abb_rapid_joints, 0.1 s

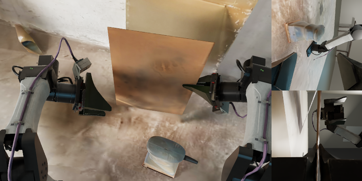R joints 0 125 119 -92 -67 79, 402 -60 254, -5 92 -38, -100 -7 -4, 3. L joints 19 95 72 -74 72 16, 282 159 208, 28 -91 -31, -7 -34 94, 81. Camera 3 -18 1029, 40 12 -91, 28 -96 0
T_ROB_R: MoveAbsJ [-0.1,125.3,119.3,-91.6,-67.2,79.1], vmax, fine, tool0;
T_ROB_R: g_MoveTo 2.7;
T_ROB_L: MoveAbsJ [18.8,94.9,72.3,-73.7,72.0,16.2], vmax, fine, tool0;
T_ROB_L: g_MoveTo 81.3;

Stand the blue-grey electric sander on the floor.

T_ROB_R: MoveAbsJ [-0.2,127.6,118.0,-92.3,-63.9,78.6], vmax, fine, tool0;
T_ROB_R: g_MoveTo 0.0;
T_ROB_L: MoveAbsJ [14.5,89.9,67.2,-70.6,73.9,39.8], vmax, fine, tool0;
T_ROB_L: g_MoveTo 87.0;
